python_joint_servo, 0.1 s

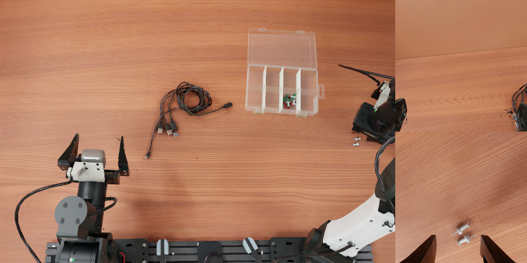R joints -28 110 72 -53 0 2, 293 -409 37, -2 0 -100, -51 -86 1, 38. L joints -3 0 0 -5 0 7, 244 240 173, 100 -3 -9, -4 -99 -13, 93. Camera 43 19 881, 30 1 -96, -1 -100 -1
right.servo_j([-0.490, 1.913, 1.254, -0.930, 0.002, 0.032])
right.gripper.move(0.038)
left.servo_j([-0.056, 0.002, 0.007, -0.090, -0.006, 0.128])
left.gripper.move(0.093)

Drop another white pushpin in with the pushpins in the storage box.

right.servo_j([-0.495, 1.925, 1.247, -0.911, 0.002, 0.017])
right.gripper.move(0.037)
